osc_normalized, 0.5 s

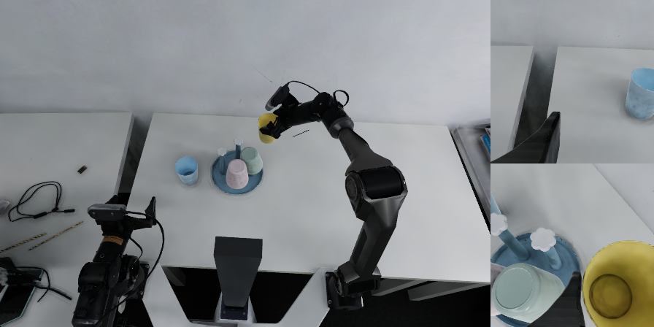R 452 -82 199, 35 58 -73, 86 -51 1, 75. L 177 294 159, 95 -2 -32, -1 -100 3, 103. Camera -142 -15 900, 53 1 -85, 5 -100 2

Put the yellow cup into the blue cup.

[-0.154, 0.442, 0.187, 0.009, 0.002, 0.097, -0.36, 0.000, 0.000, 0.000, 0.000, 0.000, 0.000, -1.00]
